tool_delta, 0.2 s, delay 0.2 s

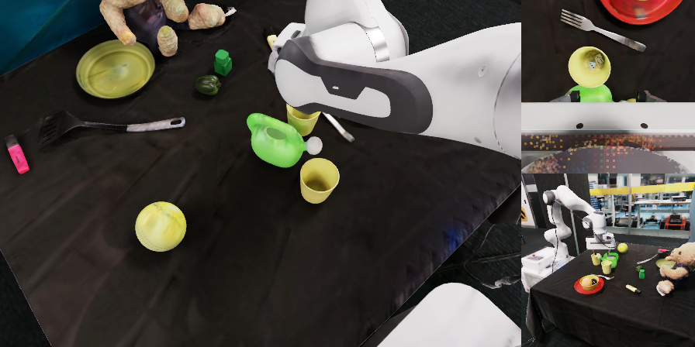R 114 611 472, 1 100 0, 86 0 -50, 79. Camera 761, 1 89 46, 100 -1 0

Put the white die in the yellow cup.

R488521495500500500501
